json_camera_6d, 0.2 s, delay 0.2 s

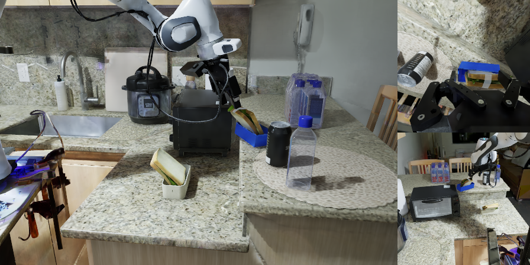R 103 -85 1023, 33 88 34, -38 -21 90, 86. Camera 512, 0 -94 -33
{"arm": {"position": [0.103, -0.085, 1.023], "rotation": [-0.865, 0.425, -0.267, -0.380, -0.206, 0.902], "gripper": 0.086}}

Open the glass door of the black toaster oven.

{"arm": {"position": [0.056, -0.118, 1.060], "rotation": [-0.826, 0.456, -0.331, -0.435, -0.143, 0.889], "gripper": 0.086}}
